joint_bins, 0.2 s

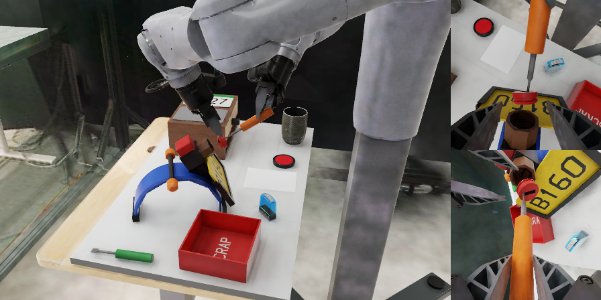R joints -92 -26 50 -124 131 22 -28, 265 -50 251, 20 71 -68, -24 -64 -73, 20. L joints 22 -73 2 -65 -7 -15 -78, 367 -8 220, -36 -23 -90, -51 86 -1, 47. Camera 131 865 680, 20 -85 -49, -97 -23 0

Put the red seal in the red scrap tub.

128 128 128 128 128 128 128 0 128 124 139 131 124 130 137 151
